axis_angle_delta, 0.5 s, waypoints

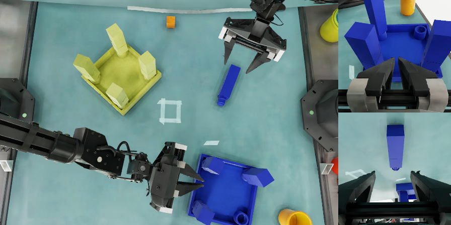R 122 -179 93, -44 19 -88, -40 -91 0, 55. L -173 -69 80, -20 -89 -42, -97 24 -3, 5. Camera -131 7 668, 21 -1 -98, 0 -100 1

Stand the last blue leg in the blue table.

right position: 0.2 -0.5 -2.2; rotation: 0.02 0.91 0.42 1.3; gripper: 5.6
left position: -0.8 -0.2 -1.1; rotation: -0.71 0.61 -0.34 2.9; gripper: 0.5
